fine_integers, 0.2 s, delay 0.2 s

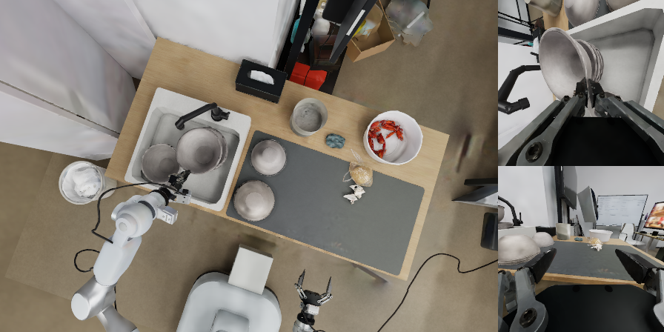R 423 -218 132, 100 3 3, 3 -100 5, 101. L 648 365 229, 60 -18 -78, -79 3 -61, 8. Camera 649 139 1324, 8 2 -100, 29 -96 1
42330,-21842,13225,21725,860,22426,10140,64766,36514,22868,-18030,19884,-8098,782

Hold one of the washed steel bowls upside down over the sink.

42330,-21842,13225,21725,860,22426,10140,60523,34090,24865,-22554,14171,-12610,0
